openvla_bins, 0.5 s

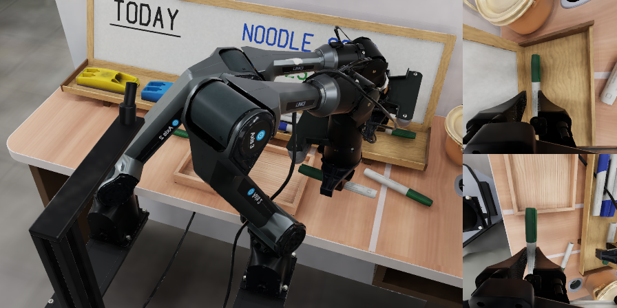R 192 48 934, 6 63 78, 43 -72 55, 16. L 327 -69 1114, 37 47 81, -32 88 -36, 22. Camera 765, 0 -73 -68

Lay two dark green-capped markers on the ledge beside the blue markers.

128 128 128 128 128 128 0 97 114 109 122 102 87 55
